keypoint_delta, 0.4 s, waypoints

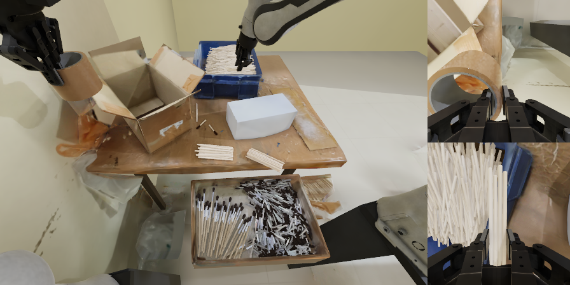R 112 373 744, -16 95 25, 25 29 -93, 22. L -313 176 316, -17 99 2, 7 3 -100, 11. Camera 561, 0 78 63, 100 0 0

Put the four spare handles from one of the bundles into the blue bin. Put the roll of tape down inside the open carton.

R488519577490494509507501508 L533515582499497494498501471
